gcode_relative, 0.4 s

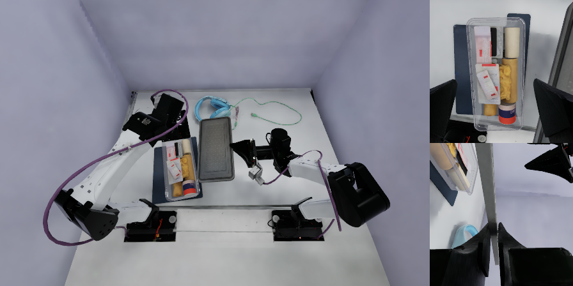R 253 -36 185, -1 99 -13, 5 13 99, 9. L 281 210 247, 64 13 -76, 20 -98 -1, 95. Camera -114 37 846, 51 0 -86, 0 -100 0

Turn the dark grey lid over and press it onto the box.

T1 G91 G1 X6.4 Y29.1 Z-26.2 A-0.4 B0.4 C4.4 S0.0
T2 G91 G1 X0.0 Y0.0 Z0.0 A0.0 B0.0 C0.0 S95.6
